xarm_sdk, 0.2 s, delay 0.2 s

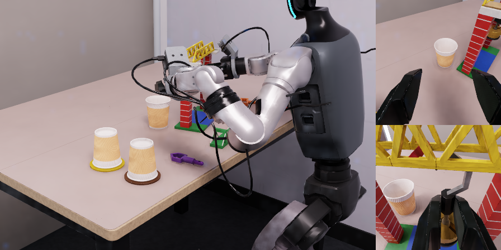R 360 -43 145, 91 36 -19, 37 -93 0, 13. L 286 196 170, 75 -56 -34, -60 -80 0, 58. Camera -489 1169 564, 55 -75 -37, -80 -60 1
right.set_servo_cartesian([359.6, -42.9, 145.1, -178.9, -79.0, 20.4])
right.set_gripper_position(131)
left.set_servo_cartesian([285.6, 196.1, 170.3, 179.2, -70.2, -35.8])
left.set_gripper_position(605)

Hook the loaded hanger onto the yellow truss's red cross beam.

right.set_servo_cartesian([357.6, -40.5, 161.4, -175.4, -78.4, 17.2])
right.set_gripper_position(0)
left.set_servo_cartesian([285.5, 195.9, 170.3, 179.4, -70.2, -36.0])
left.set_gripper_position(611)
